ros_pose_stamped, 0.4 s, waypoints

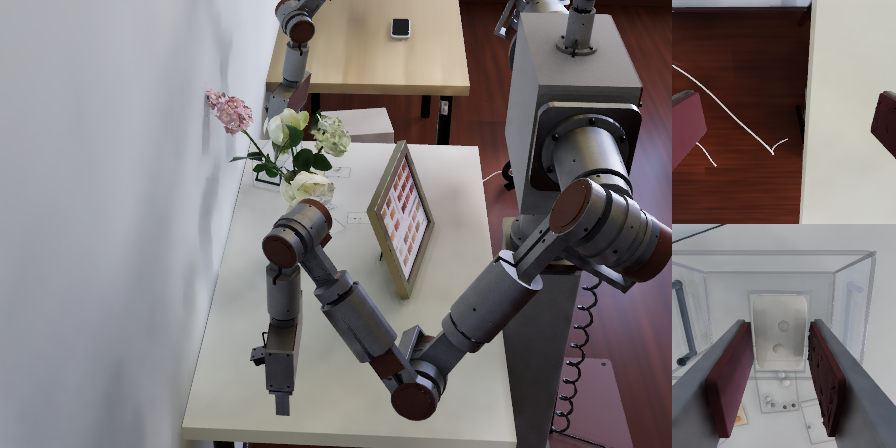R 571 -457 106, 18 -5 -98, -29 -96 -1, 27. L 478 415 149, 2 -1 -100, -1 -100 1, 84. Camera 339 1498 1289, 4 -80 -59, -100 -5 0
right_pose: {position: {x: 0.5709, y: -0.4575, z: 0.1058}, orientation: {x: 0.985, y: -0.146, z: 0.092, w: 0.010}}
right_gripper: {position: 0.0272}
left_pose: {position: {x: 0.4783, y: 0.4147, z: 0.1488}, orientation: {x: 1.000, y: -0.005, z: 0.009, w: 0.005}}
left_gripper: {position: 0.0840}

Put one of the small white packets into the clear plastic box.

right_pose: {position: {x: 0.5787, y: -0.4602, z: 0.0392}, orientation: {x: 0.983, y: -0.149, z: 0.106, w: 0.017}}
right_gripper: {position: 0.0221}
